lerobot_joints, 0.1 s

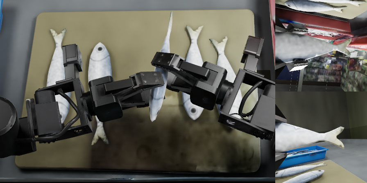R joints -33 -49 65 -111 -142 10 7, 402 30 979, 40 92 -4, -13 2 -99, 55. L joints -43 64 -75 -113 145 23 -16, 363 33 985, 27 -96 -5, 12 -1 99, 54. Camera 153 -2 1624, 30 11 -95, 3 -99 -10
{"right_j1.pos": -32.6, "right_j2.pos": -49.0, "right_j3.pos": 64.8, "right_j4.pos": -111.0, "right_j5.pos": -142.0, "right_j6.pos": 10.4, "right_j7.pos": 6.5, "right_grip.pos": 52, "left_j1.pos": -42.7, "left_j2.pos": 64.2, "left_j3.pos": -75.1, "left_j4.pos": -112.7, "left_j5.pos": 144.8, "left_j6.pos": 22.5, "left_j7.pos": -15.8, "left_grip.pos": 51}

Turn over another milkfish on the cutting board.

{"right_j1.pos": -32.6, "right_j2.pos": -49.0, "right_j3.pos": 64.8, "right_j4.pos": -111.0, "right_j5.pos": -142.0, "right_j6.pos": 10.4, "right_j7.pos": 6.5, "right_grip.pos": 46, "left_j1.pos": -42.7, "left_j2.pos": 64.2, "left_j3.pos": -75.1, "left_j4.pos": -112.7, "left_j5.pos": 144.8, "left_j6.pos": 22.5, "left_j7.pos": -15.8, "left_grip.pos": 46}
